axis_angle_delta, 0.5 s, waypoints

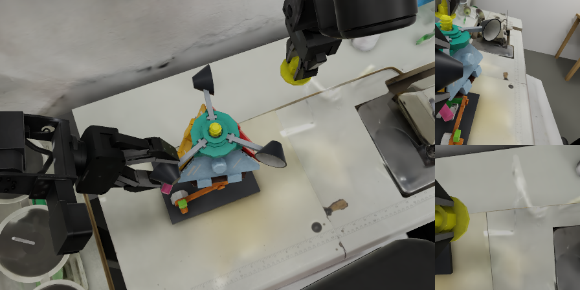R 428 -227 211, 1 1 -100, -99 11 -1, 30. L 336 57 243, -22 -76 -61, -19 65 -74, 51. Camera 148 47 799, 32 -14 -94, -39 -92 0

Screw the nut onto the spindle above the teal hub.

right position: -5.8 14.9 11.7; rotation: 0.02 -0.09 1.00 12.5; gripper: 0.0
left position: 0.0 0.0 0.0; gripper: 1.1
